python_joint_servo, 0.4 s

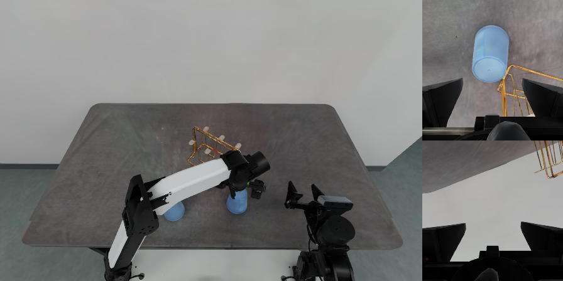R joints -3 3 12 -15 -6 19, 227 -292 197, 99 7 -11, -2 93 35, 88. L joints -62 120 114 -69 -12 -44, 249 -91 137, 27 -12 -96, 29 96 -4, 87. Camera -93 2 823, 63 1 -78, 1 -100 0
right.servo_j([-0.049, 0.051, 0.213, -0.262, -0.111, 0.340])
right.gripper.move(0.088)
left.servo_j([-1.090, 2.092, 1.986, -1.208, -0.214, -0.770])
left.gripper.move(0.087)

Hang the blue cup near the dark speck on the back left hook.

left.servo_j([-1.094, 2.172, 2.094, -1.287, -0.206, -0.765])
